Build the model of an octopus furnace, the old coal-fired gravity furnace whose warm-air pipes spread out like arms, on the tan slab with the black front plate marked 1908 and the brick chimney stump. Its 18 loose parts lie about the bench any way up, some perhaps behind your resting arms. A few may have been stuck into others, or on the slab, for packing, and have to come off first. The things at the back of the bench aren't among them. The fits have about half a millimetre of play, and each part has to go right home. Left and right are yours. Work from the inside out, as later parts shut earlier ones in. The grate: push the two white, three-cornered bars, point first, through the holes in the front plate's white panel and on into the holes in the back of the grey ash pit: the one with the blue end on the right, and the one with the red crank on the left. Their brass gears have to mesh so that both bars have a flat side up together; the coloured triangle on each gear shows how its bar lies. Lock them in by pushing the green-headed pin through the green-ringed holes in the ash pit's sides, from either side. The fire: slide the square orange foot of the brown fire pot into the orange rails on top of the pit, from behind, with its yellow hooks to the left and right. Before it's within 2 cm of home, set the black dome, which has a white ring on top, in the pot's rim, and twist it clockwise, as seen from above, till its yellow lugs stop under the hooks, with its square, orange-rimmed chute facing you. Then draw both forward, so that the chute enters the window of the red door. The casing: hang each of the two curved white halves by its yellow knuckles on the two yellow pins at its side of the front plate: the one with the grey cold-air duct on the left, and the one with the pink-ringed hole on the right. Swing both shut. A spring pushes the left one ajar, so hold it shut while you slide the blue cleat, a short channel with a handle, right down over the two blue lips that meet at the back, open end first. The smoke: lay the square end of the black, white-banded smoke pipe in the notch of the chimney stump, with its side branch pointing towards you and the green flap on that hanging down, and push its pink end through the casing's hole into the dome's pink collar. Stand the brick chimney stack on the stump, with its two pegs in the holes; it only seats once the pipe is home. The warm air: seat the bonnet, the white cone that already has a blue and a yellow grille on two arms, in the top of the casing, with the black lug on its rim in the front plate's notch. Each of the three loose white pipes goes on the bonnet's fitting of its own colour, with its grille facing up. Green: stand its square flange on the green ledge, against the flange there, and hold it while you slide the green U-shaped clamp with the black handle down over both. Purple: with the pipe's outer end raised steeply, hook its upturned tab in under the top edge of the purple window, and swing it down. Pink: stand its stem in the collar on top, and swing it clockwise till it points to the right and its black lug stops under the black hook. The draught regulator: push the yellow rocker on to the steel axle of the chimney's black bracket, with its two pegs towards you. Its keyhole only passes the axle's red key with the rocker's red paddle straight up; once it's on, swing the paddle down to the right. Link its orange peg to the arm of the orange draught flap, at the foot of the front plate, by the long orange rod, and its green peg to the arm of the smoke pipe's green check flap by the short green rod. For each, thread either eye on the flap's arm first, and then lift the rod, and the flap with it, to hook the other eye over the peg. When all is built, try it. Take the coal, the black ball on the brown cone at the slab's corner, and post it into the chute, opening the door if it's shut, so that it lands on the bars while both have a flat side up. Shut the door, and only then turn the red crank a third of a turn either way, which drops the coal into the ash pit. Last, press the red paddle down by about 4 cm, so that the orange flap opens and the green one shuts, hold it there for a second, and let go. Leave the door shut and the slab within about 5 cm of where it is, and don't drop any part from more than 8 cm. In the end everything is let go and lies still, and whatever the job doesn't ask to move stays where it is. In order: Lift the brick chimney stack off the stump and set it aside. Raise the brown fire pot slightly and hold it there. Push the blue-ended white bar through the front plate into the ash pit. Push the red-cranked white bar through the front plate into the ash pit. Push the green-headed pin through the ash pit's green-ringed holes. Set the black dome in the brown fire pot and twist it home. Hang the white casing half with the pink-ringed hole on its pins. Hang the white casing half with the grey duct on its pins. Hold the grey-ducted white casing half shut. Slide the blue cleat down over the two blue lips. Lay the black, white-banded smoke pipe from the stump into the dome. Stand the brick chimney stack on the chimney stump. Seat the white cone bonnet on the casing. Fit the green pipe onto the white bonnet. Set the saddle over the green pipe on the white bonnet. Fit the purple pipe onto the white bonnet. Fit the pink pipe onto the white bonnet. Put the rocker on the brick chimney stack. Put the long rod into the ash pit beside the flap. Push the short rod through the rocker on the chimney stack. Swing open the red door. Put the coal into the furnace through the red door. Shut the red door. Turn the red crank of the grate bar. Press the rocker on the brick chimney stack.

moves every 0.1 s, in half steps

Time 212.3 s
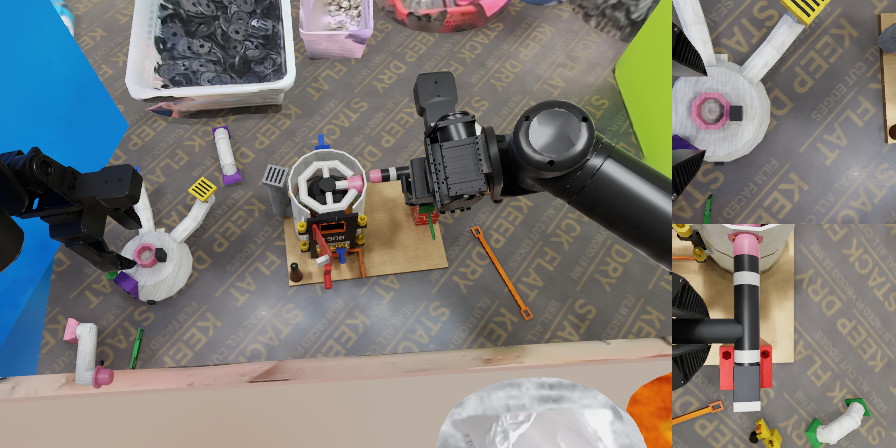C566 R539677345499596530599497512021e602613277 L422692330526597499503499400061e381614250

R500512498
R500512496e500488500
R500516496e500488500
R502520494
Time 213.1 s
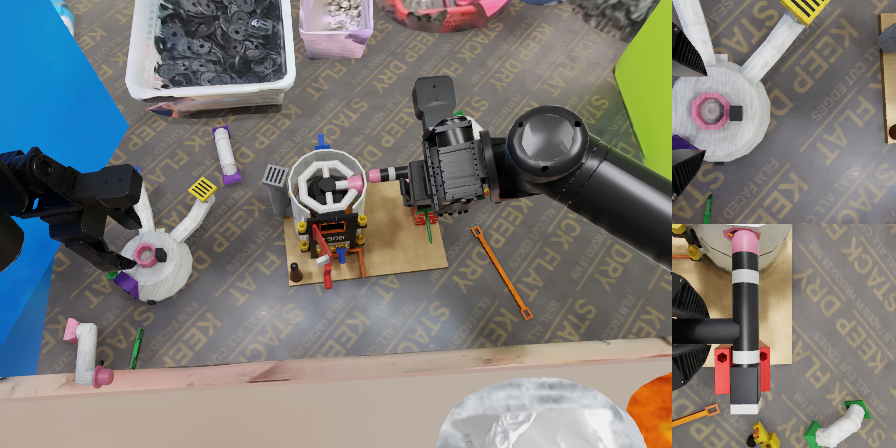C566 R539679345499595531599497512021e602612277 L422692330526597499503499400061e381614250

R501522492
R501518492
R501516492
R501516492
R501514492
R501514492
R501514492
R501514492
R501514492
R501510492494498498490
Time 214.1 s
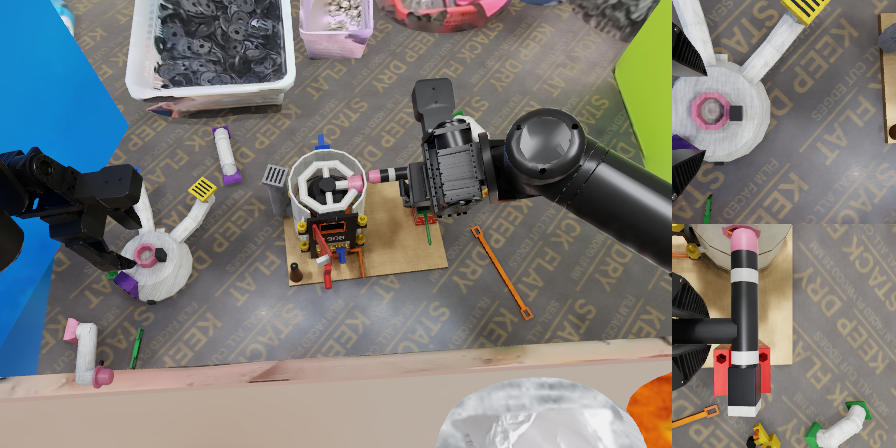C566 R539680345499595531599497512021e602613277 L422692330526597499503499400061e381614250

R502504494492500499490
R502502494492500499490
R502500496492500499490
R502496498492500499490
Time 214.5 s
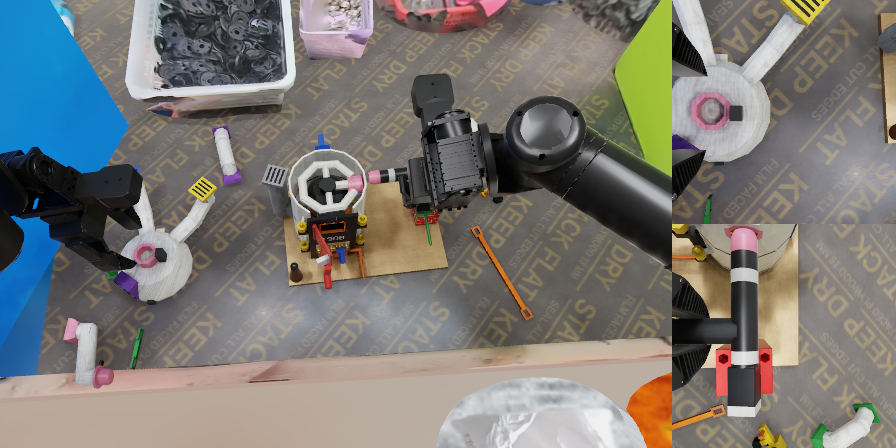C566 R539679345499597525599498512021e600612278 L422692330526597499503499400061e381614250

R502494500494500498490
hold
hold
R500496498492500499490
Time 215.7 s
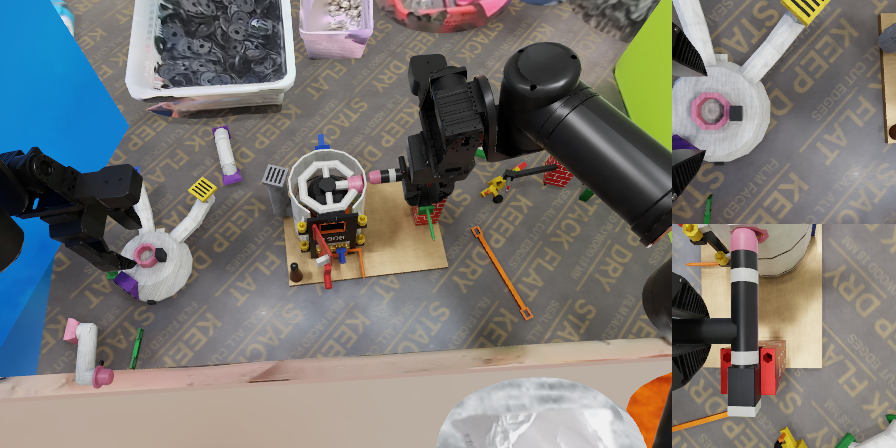C566 R539677344500600504599499512021e587607284 L422692330526597499503499400061e381614250

R502510500
R502512500e498490500
R500512498e498488500
R502510500
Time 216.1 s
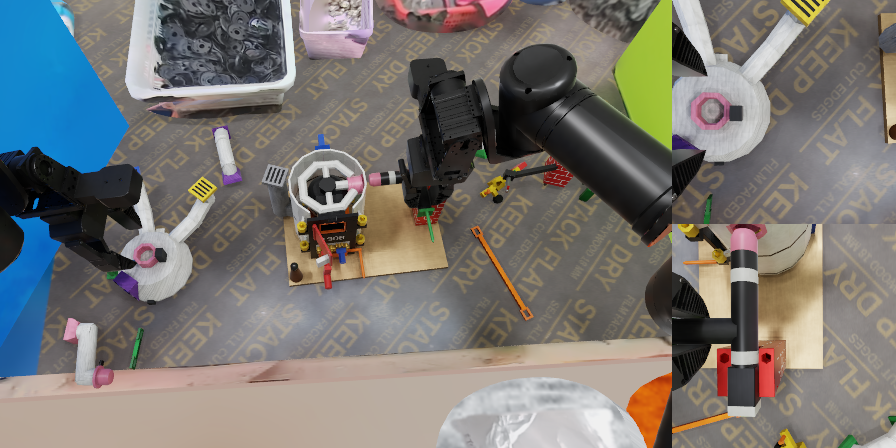C566 R539679344500600504599499512021e587606284 L422692330526597499503499400061e381614250

R500510500
R498512498
R500514498
R500512500
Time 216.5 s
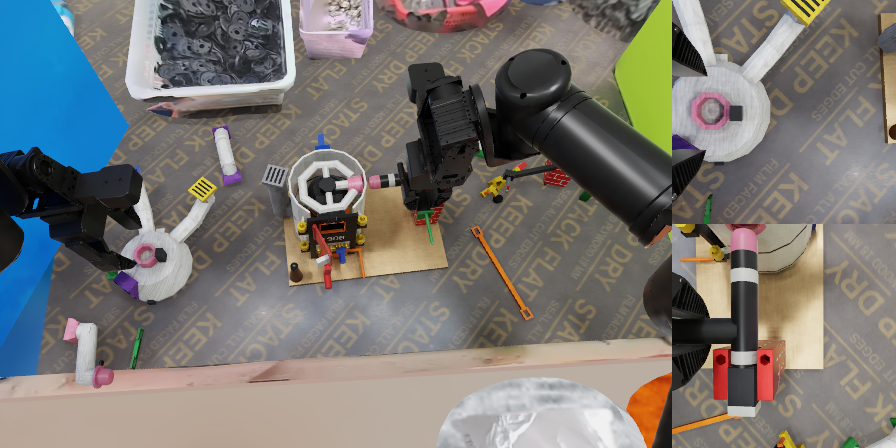C566 R539681344501600504599499512021e587607284 L422692330526597499503499400061e381614250

R500506500
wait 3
R492502499
R484502497
R478502495498500502490
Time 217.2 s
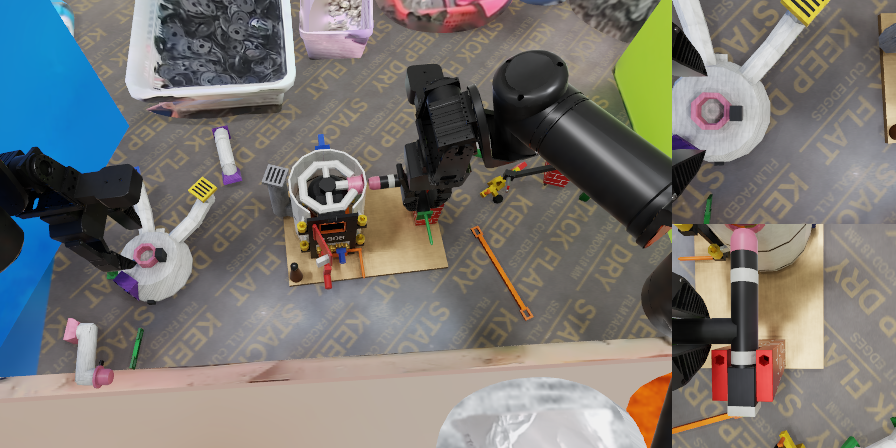C566 R539681344502600504599498512021e586607284 L422692330526597499503499400061e381614250

R470500496
R500500500500500500490
R500500500
hold
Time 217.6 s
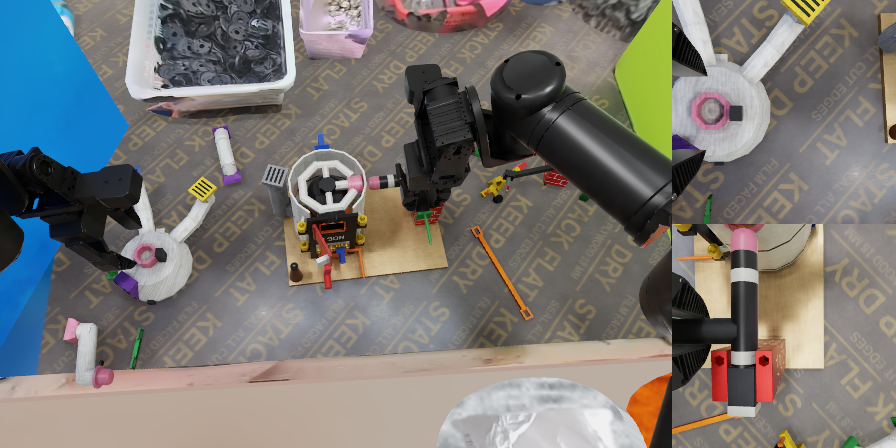C566 R539682344502600504599498512021e586607285 L422692330526597499503499400061e381614250

hold
hold
R498498498494500504490
R496498498491500509490
R490500499494500506490
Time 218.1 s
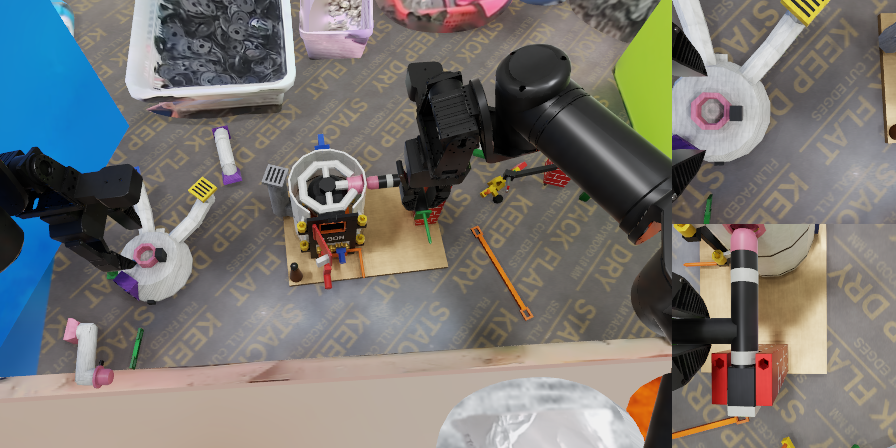C566 R539681344499600501599501512021e584608285 L422692330526597499503499400061e381614250

R486502499
R480500497
R474500496
R474500496
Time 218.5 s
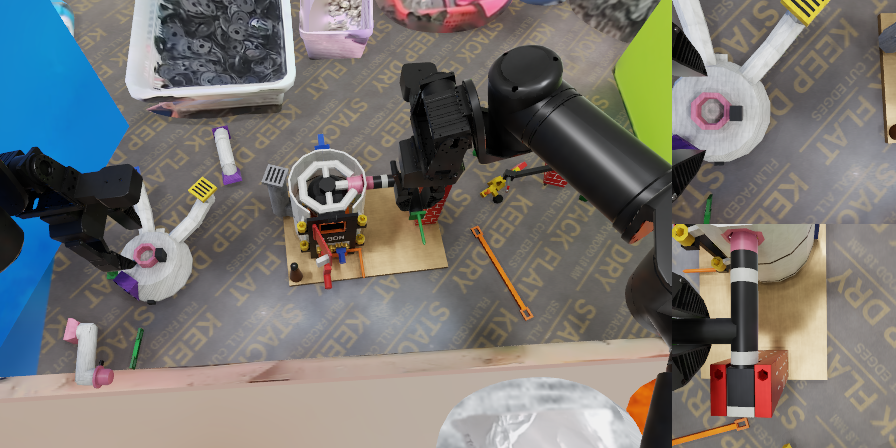C566 R536681344499600501599501511021e583608286 L422692330526597499503499400061e381614250

R478500495
R480500495
R476498496
R472498496
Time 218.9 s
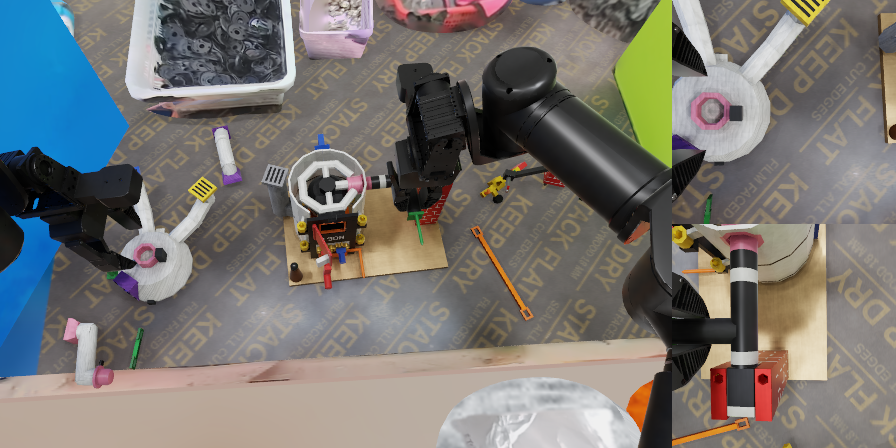C566 R536681344500600501599500511021e582608286 L422692330526597499503499400061e381614250

R468498494
R470498494
R472498496
R474498496498498506490
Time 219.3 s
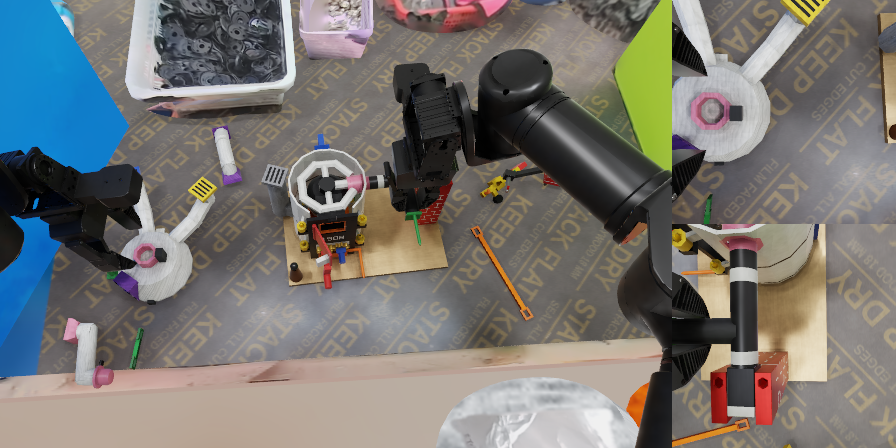C566 R535682344501600501599499511021e582609286 L422692330526597499503499400061e381614250

R500500500500500500490
hold
hold
hold
R498500498498498502490
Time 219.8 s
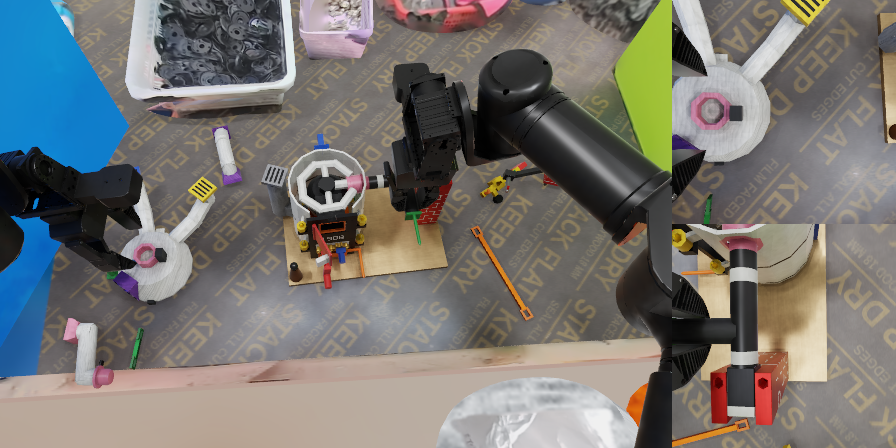C566 R535681344501600501599499511021e582610286 L422692330526597499503499400061e381614250

R498498498496498502490
R492498499
R484500497
R486500497
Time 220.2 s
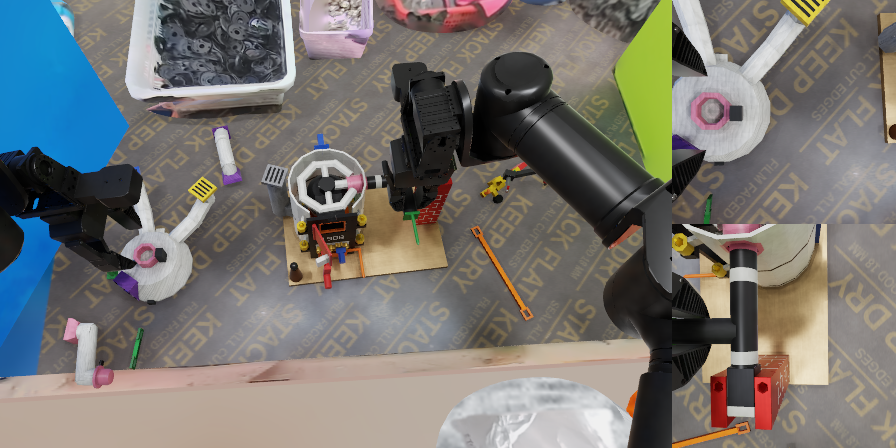C566 R534681344500600500599500511021e581613287 L422692330526597499503499400061e381614250

R486500497
R484500497
R486500497
R490500497
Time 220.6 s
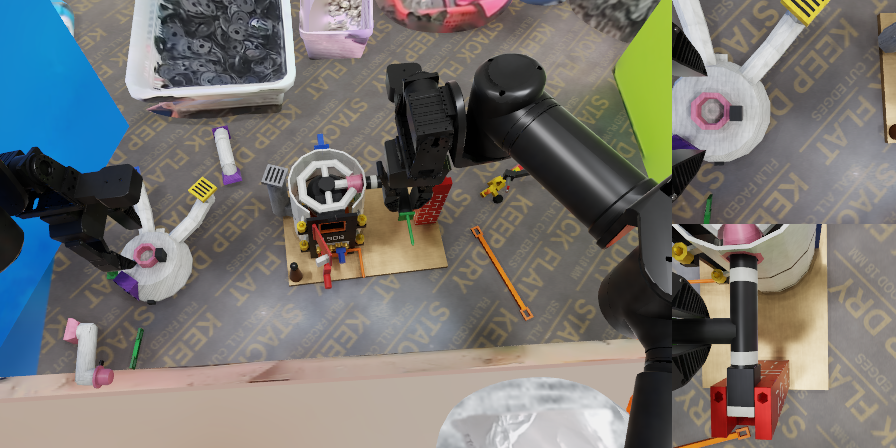C566 R532681344500600500599500511021e580614287 L422692330526597499503499400061e381614250

R494500498
R496500498
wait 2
R498500498498498502516
R498500498498498502516
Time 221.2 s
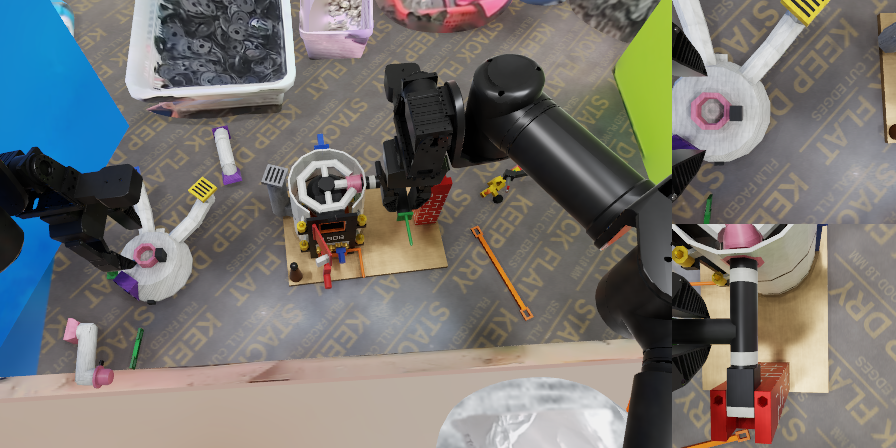C566 R531681343499600499599501512026e580615287 L422692330526597499503499400061e381614250

R498500498498498500514
R502498500500498498506
Re500496500
Re502492500
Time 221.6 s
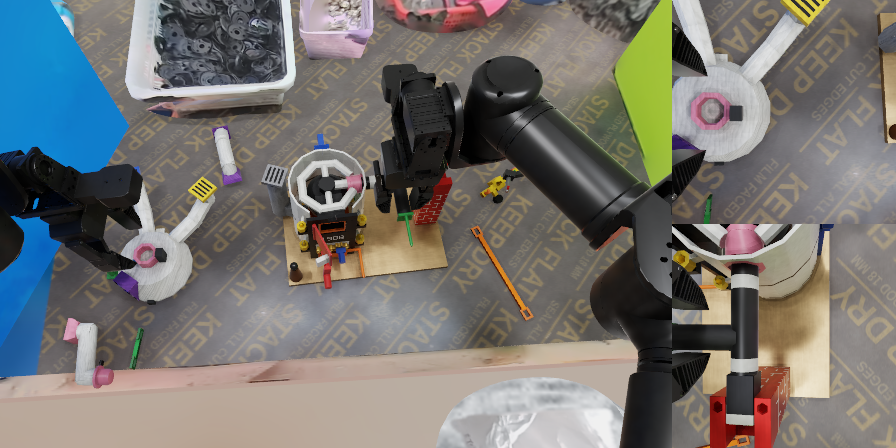C566 R531681343499600499599501512035e579616287 L422692330526597499503499400061e381614250

R506498502
hold
R500490500
R500480500
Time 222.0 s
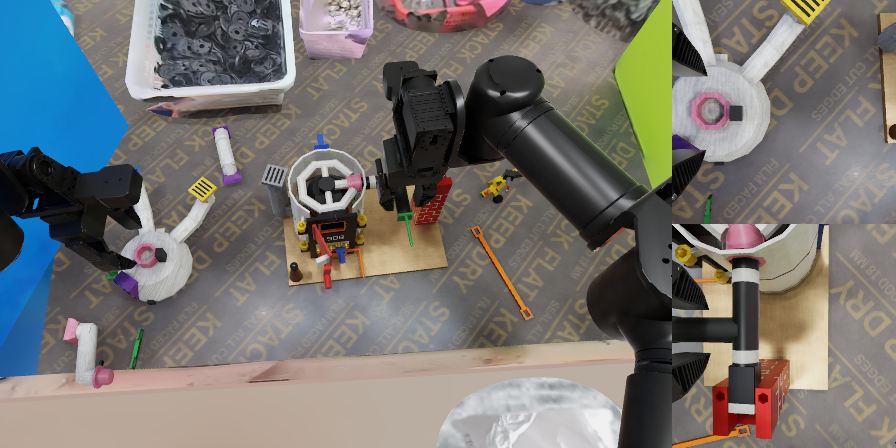C566 R532680343501600499599499513035e580617287 L422692330526597499503499400061e381614250

R494466498506502506500
R498472500506500504500
R498484502
hold
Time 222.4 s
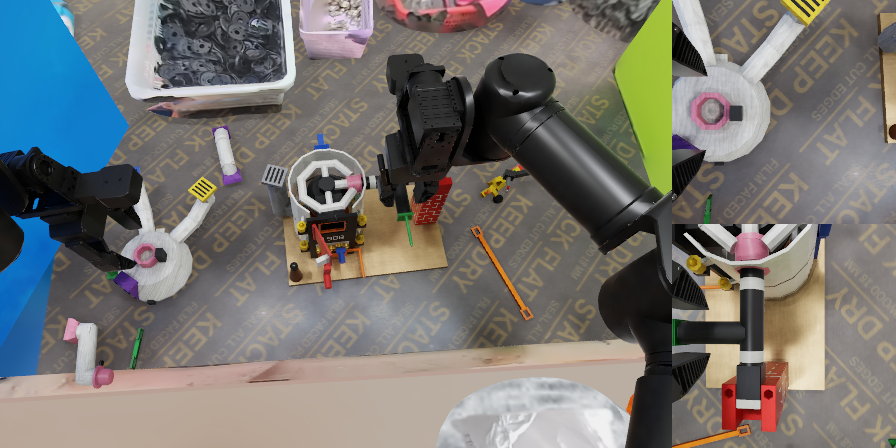C566 R531676343499600502599501513035e583617286 L422692330526597499503499400061e381614250

hold
hold
R523492509504504500500
R547488517508508498500
R566484526512510499528
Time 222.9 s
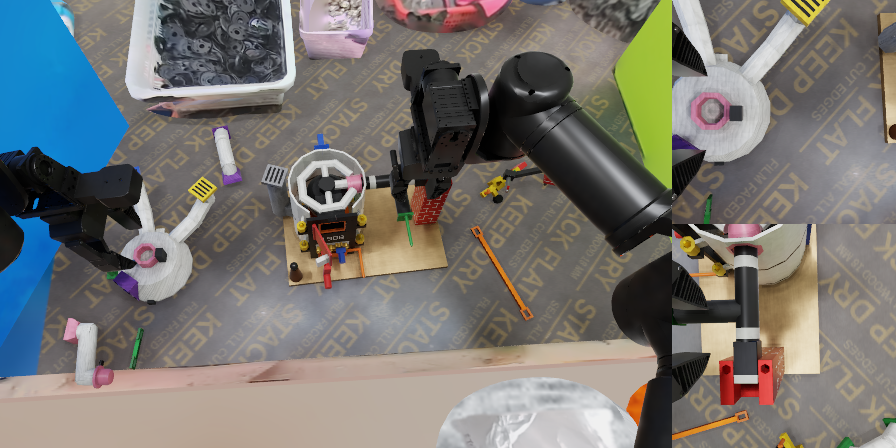C566 R538675346500600506600500509038e587615285 L422692330526597499503499400061e381614250

R564486524512508499528e547468481
R568486524512510499522e547464479
R549490517510506495508
R547500515508506498500
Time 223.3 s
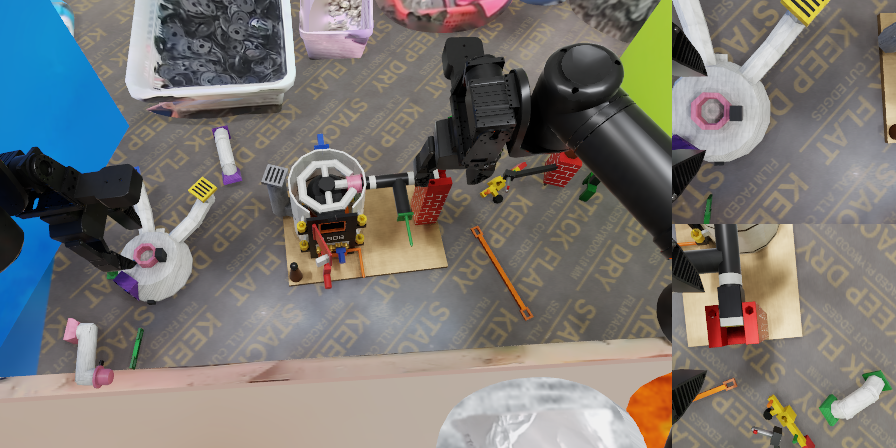C566 R549673350501599513600498504063e594611281 L422692330526597499503499400061e381614250

R555504519510506499500
R574504523512510499500e543486477
R543504511508506499500e525482484
R545502513508506498500
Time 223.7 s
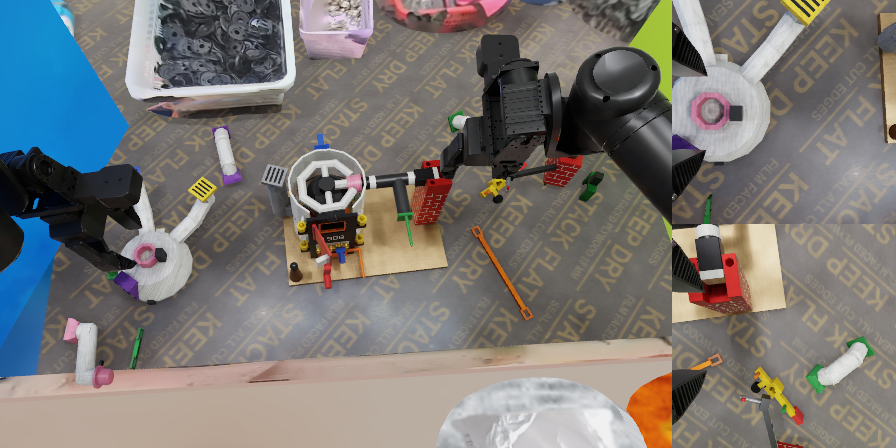C566 R559674354502598520600498499063e600610278 L422692330526597499503499400061e381614250

R557508520510508499500
R574510523512512499500
R543506513506506500500
R539508512506506500500
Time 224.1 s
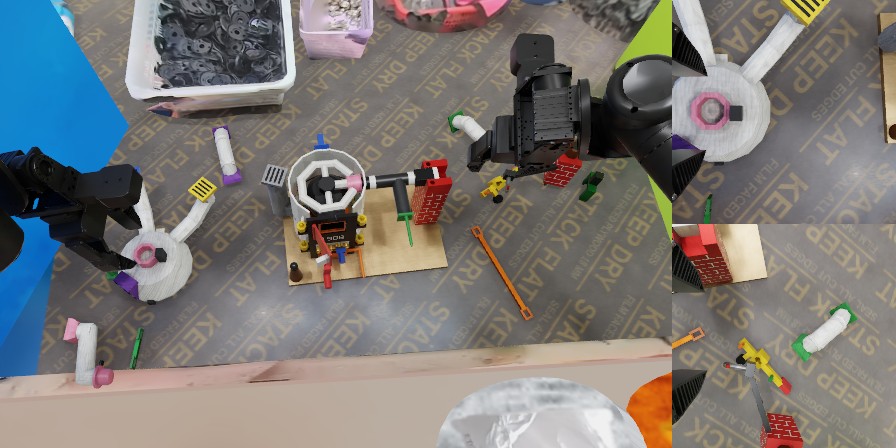C566 R570675357504597526600497493063e605610275 L422692330526597499503499400061e381614250

R553512521510508499500
R571516522512510499500
R541510511508506501500
R541510513508506501500
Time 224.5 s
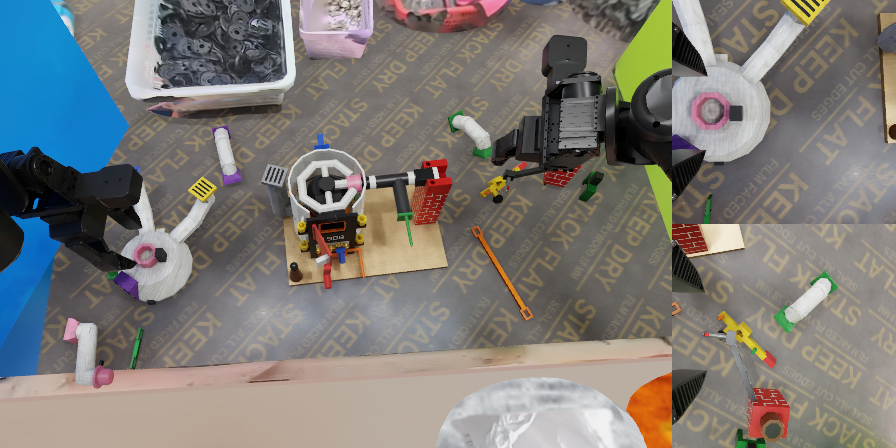C566 R581677362506594533599498488063e610612272 L422692330526597499503499400061e381614250

R553514521510506499500
R571518522510510499500
R545512511506508500500
R543516511508508499500
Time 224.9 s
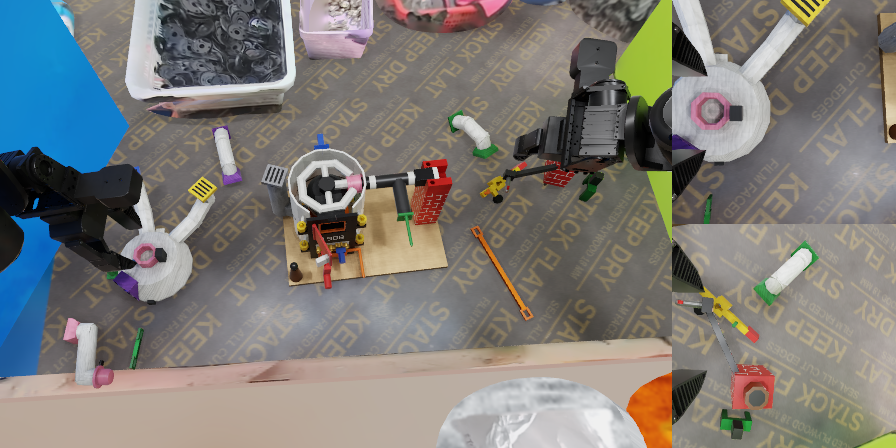C566 R592680366509592539598498483063e613614269 L422692330526597499503499400061e381614250

R551522519510508499500
R563528518510508499500e513526487
R541520511506506500500e507522492
R531520508504506502500
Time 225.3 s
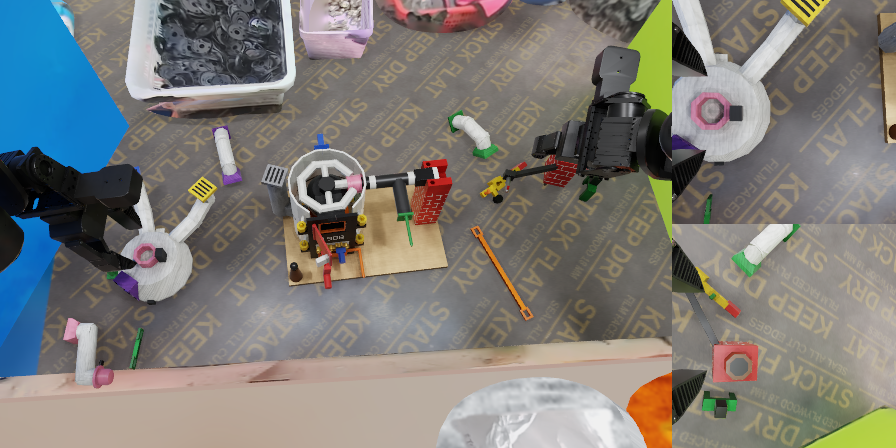C566 R601684369511589544598499478063e615617267 L422692330526597499503499400061e381614250

R529518512506504500500
R535518508504506500500
R526516504504504500500
R522514505
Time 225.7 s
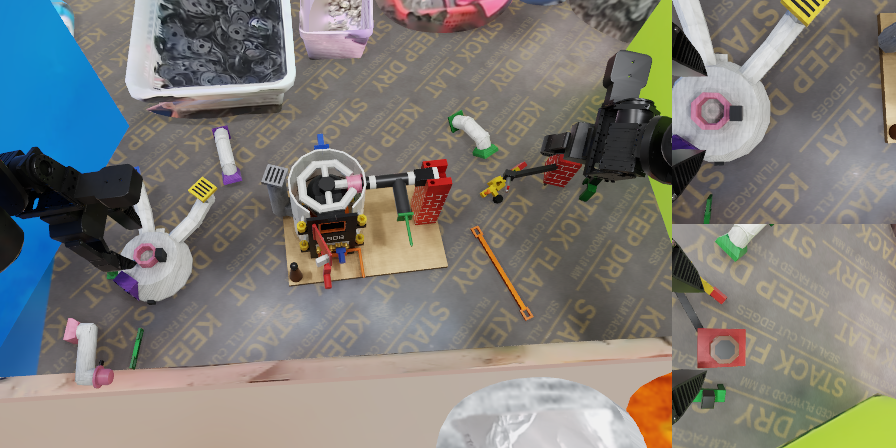C566 R607686371512587547597499475063e616618266 L422692330526597499503499400061e381614250

R516514503502502500500
R514510501
R512510501
R514510501500502500500
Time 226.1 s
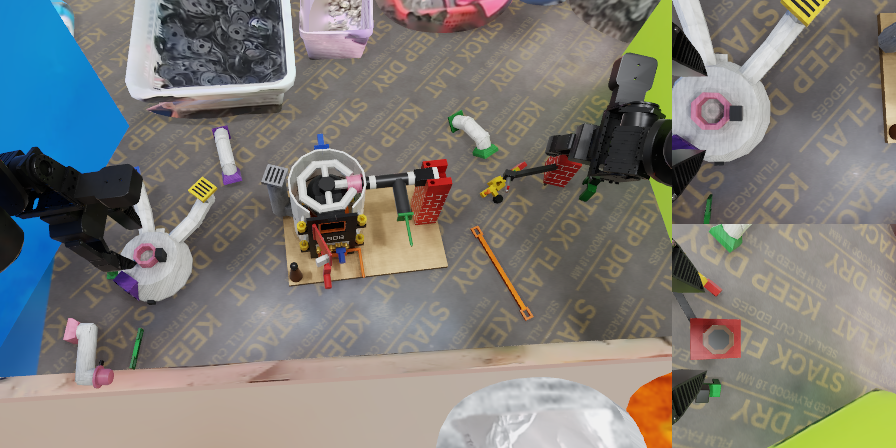C566 R609687372513587548597500475063e616619266 L422692330526597499503499400061e381614250

R512510501502502500500
R510510501
R508508499
R504506498
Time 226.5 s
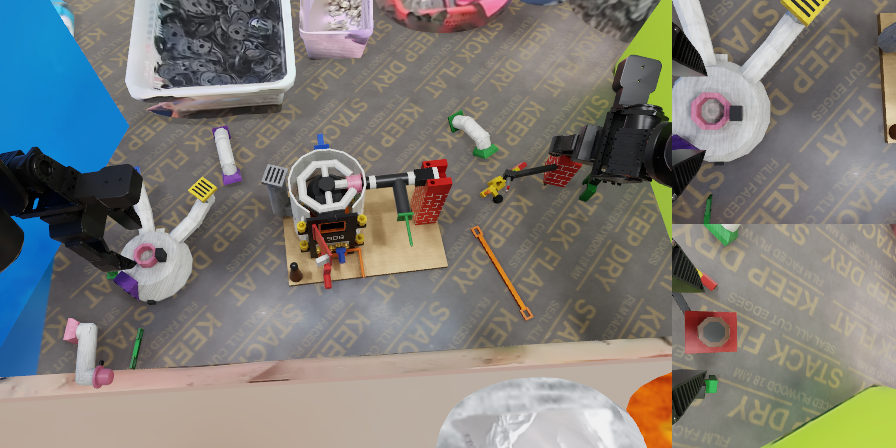C566 R611688372513586549597500474063e616619266 L422692330526597499503499400061e381614250

R500504498
R500504498
R500504498
R500504498
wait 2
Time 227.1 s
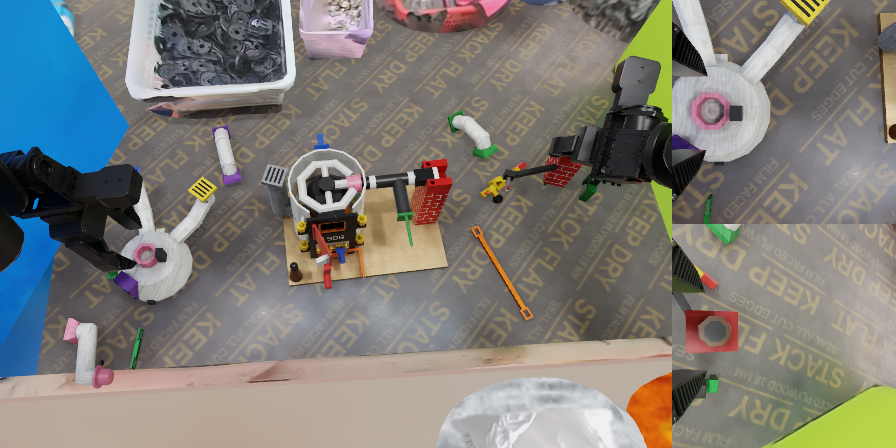C566 R611689372513586549597500474063e616619266 L422692330526597499503499400061e381614250

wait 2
R502508504
R503516510
R505526514500502498500
R505526514
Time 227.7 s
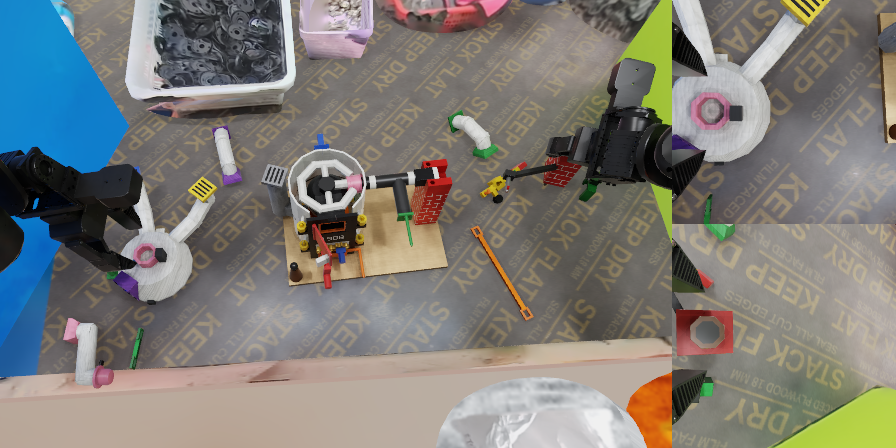C566 R611692374514586549596500474063e614620267 L422692330526597499503499400061e381614250

R505524512
R504512508
R504510506
R504512506
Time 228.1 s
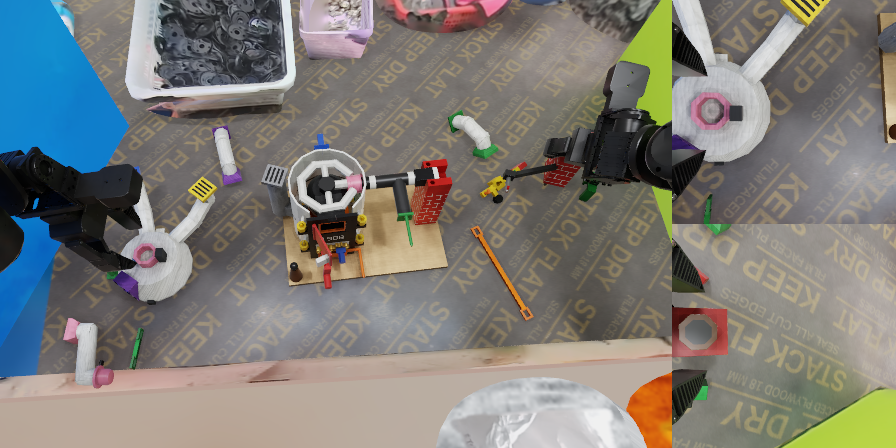C566 R612695376514586549596499473063e612621269 L422692330526597499503499400061e381614250

R504514506
R502512506
R502510508
R502510508
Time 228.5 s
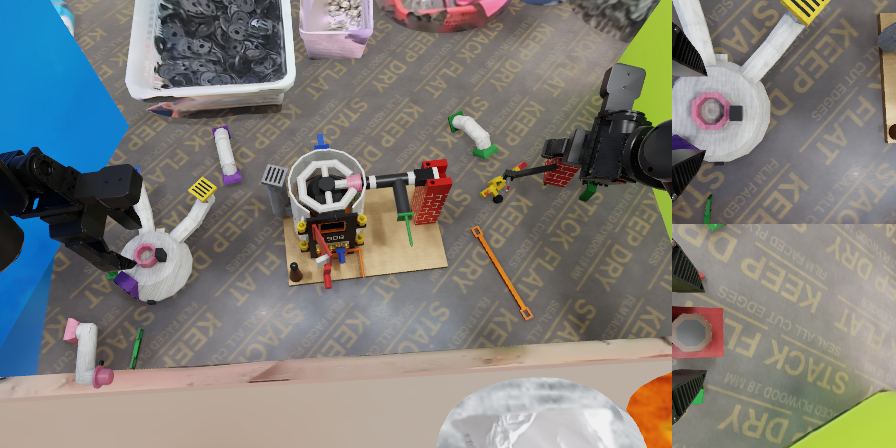C566 R612697377514586549596499473063e611622270 L422692330526597499503499400061e381614250

R504508506
R502504502500500500460
R502502500500500500460
R502500500500500500460
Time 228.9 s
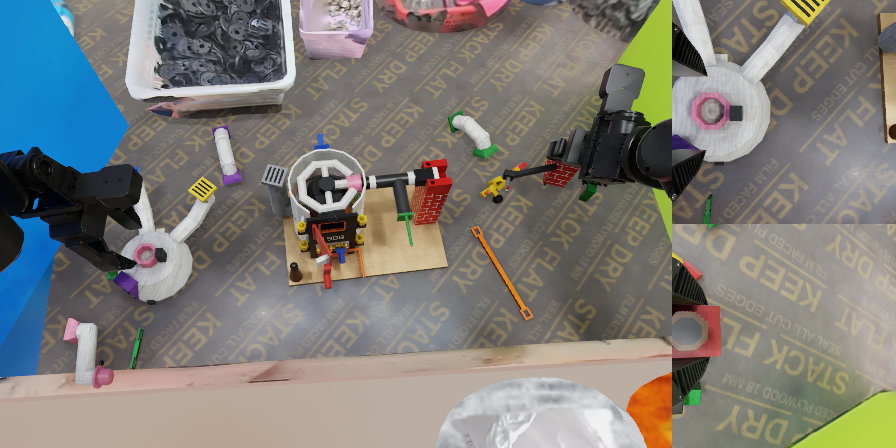C566 R612698377514586548596499473040e610622271 L422692330526597499503499400061e381614250

R502500500500500500461
R500500500500500500461
R500500500500500500461
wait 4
R496474498
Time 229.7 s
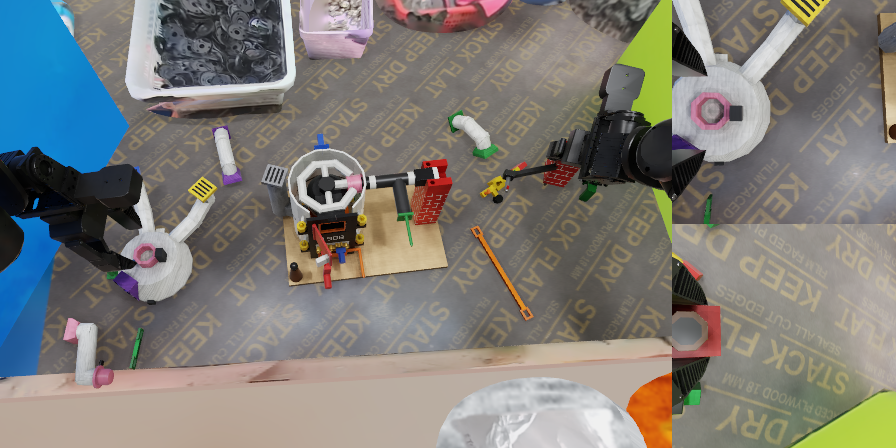C566 R612698377514586549596499473040e610623271 L422692330526597499503499400061e381614250

R490450497500498500490
R458422495502490500490
R425404493504486502490
R401410486504482502490
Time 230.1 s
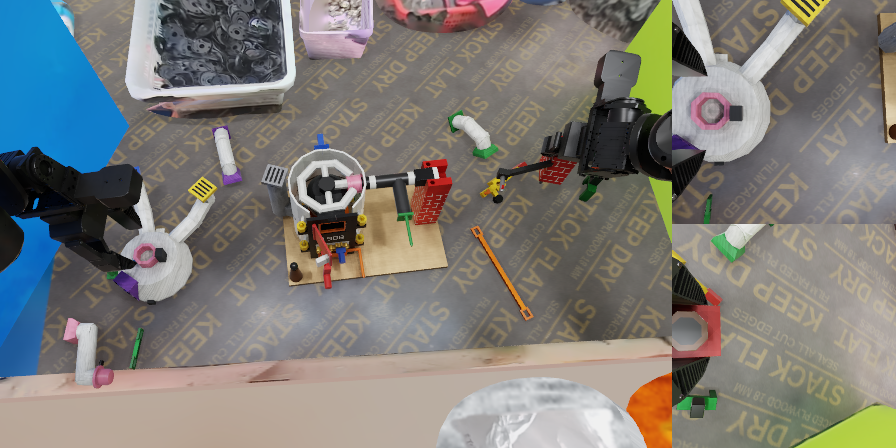C566 R606689374512587547598498478040e613619269 L422692330526597499503499400061e381614250

R399418484506484502490
R399422480504484502490e506496496
R399422480504484502490e498498502
R397424480504484502490
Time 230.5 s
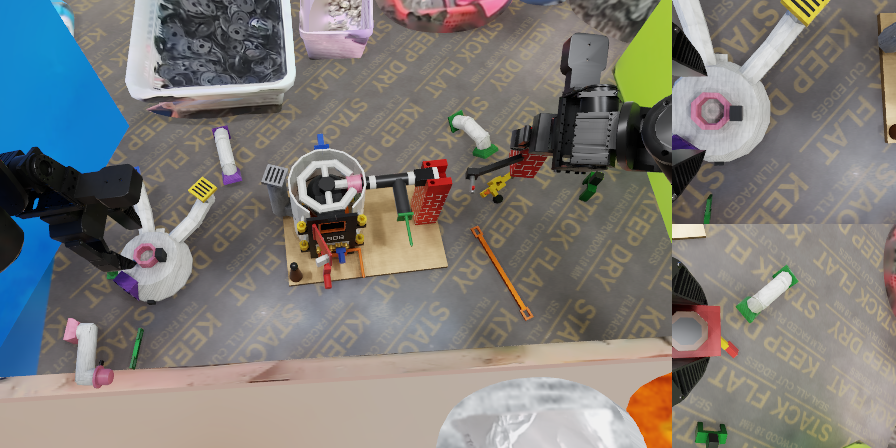C566 R584674368506587549599499490040e614617268 L422692330526597499503499400061e381614250

R396428478502484502490
R397422480504484502490
R399418480506484502490
R398420478504484502490
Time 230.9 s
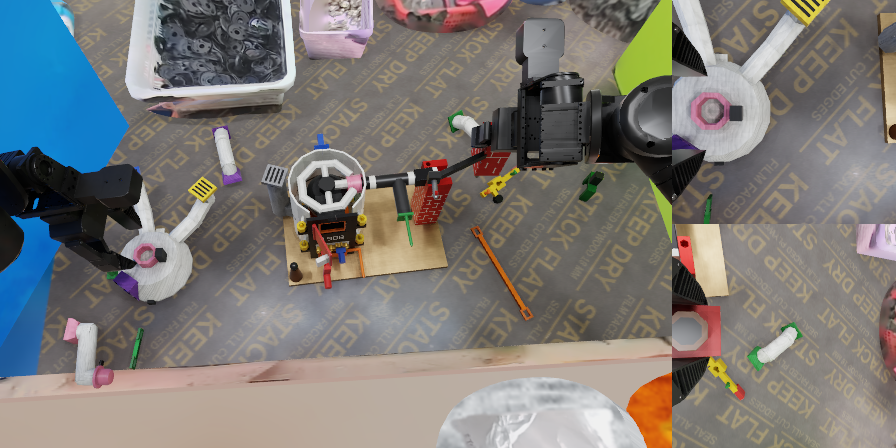C566 R566663363501587549600499499040e612614270 L422692330526597499503499400061e381614250

R400422478504484502490
R427450487504488502490
R458478495504492500490
R478496497
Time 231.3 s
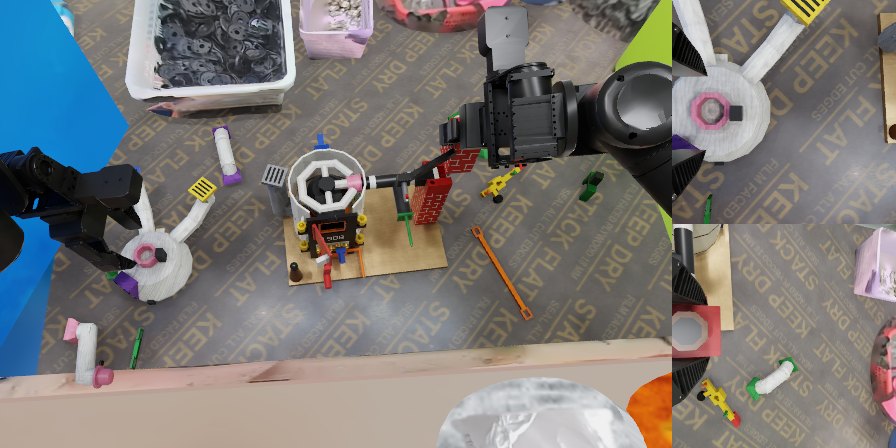C566 R552655359496587549600500508040e608611273 L422692330526597499503499400061e381614250

R478498497502496500490
R482498497
R486496497
R486496497502498500490
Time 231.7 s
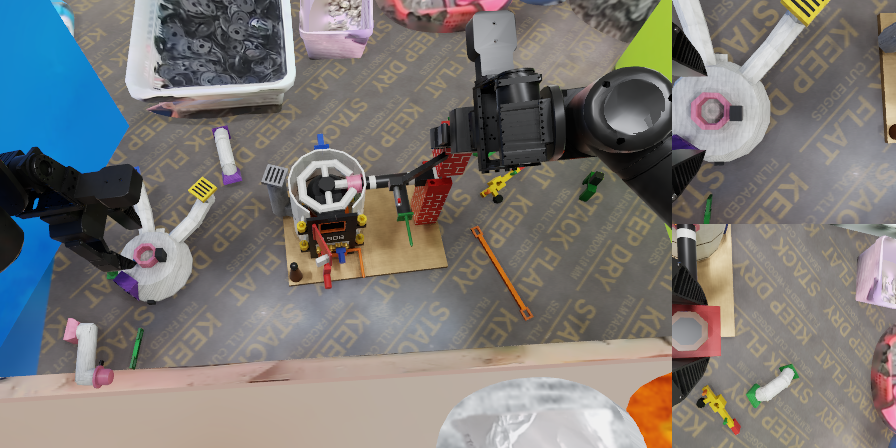C566 R549656358496587549600499510040e607612274 L422692330526597499503499400061e381614250

R486496497502496500490
R486496499
R488496501
R490494501
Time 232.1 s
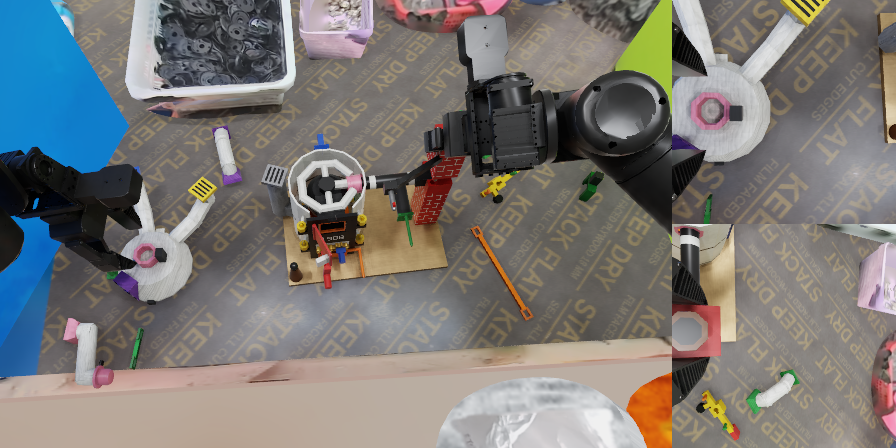C566 R547657358495587549599499511040e607612274 L422692330526597499503499400061e381614250

R496492502e502488498
R498492502e502486498
R498488502
R498488502
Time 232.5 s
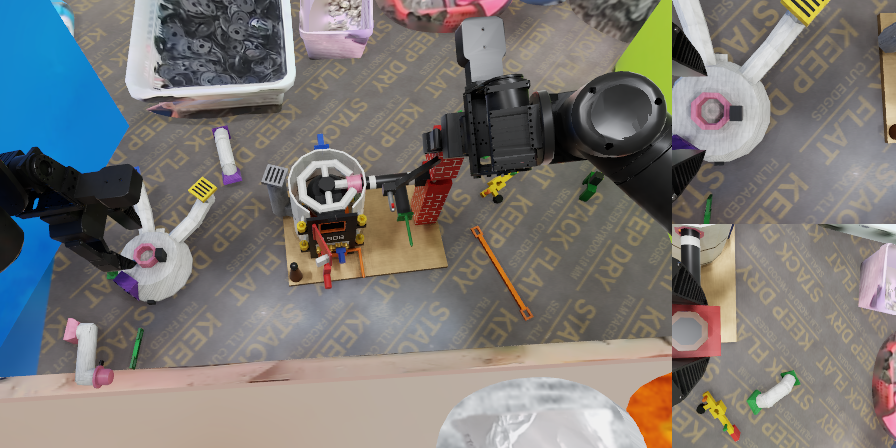C566 R546657358495587549599499511040e607611274 L422692330526597499503499400061e381614250

R498490502
R500494502
R500496502
hold
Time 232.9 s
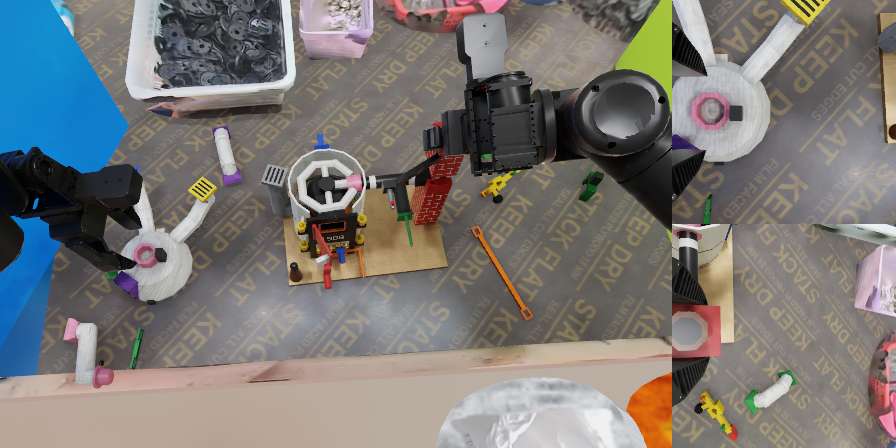C566 R546656358495586550599499511040e607611274 L422692330526597499503499400061e381614250

hold
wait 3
R500506500
R498510500
R500518500
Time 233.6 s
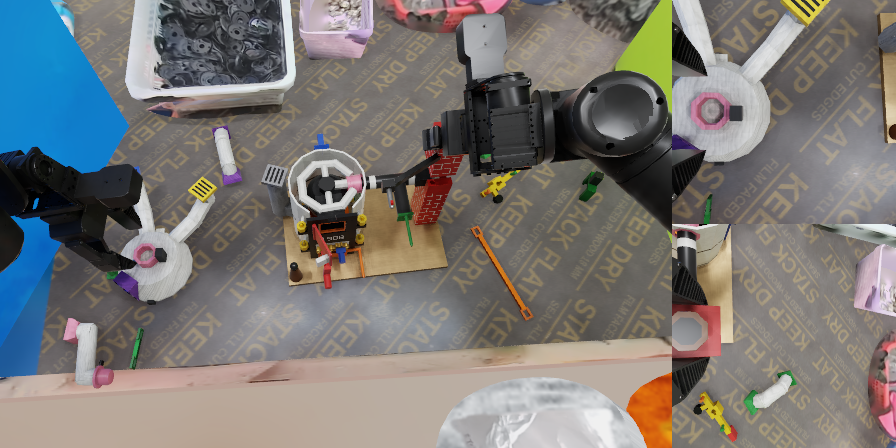C566 R546656358495586550599499511040e607611274 L422692330526597499503499400061e381614250

R500522498
R500522498
R500518498
R502516498
